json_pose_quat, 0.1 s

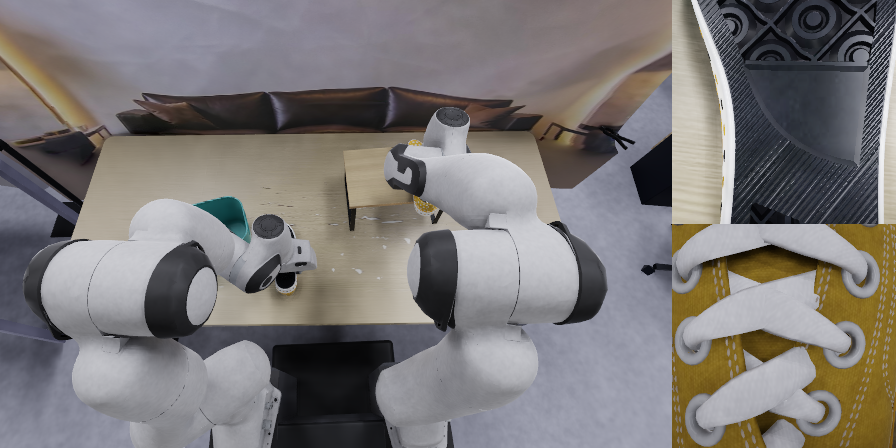R 509 -289 200, 0 0 -100, 4 -100 0, 70. L 322 123 67, -5 3 -100, 7 -100 -3, 78. Camera -14 -26 1065, 44 -1 -90, -4 -100 -1
{"right": {"position": [0.509, -0.289, 0.200], "rotation": [0.001, 1.000, 0.020, 0.001], "gripper": 0.070}, "left": {"position": [0.322, 0.123, 0.067], "rotation": [0.017, -0.999, -0.034, 0.023], "gripper": 0.078}}

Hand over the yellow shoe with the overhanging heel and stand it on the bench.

{"right": {"position": [0.514, -0.289, 0.193], "rotation": [0.000, 1.000, 0.021, -0.001], "gripper": 0.034}, "left": {"position": [0.316, 0.117, 0.035], "rotation": [-0.003, -0.998, -0.043, 0.041]}}
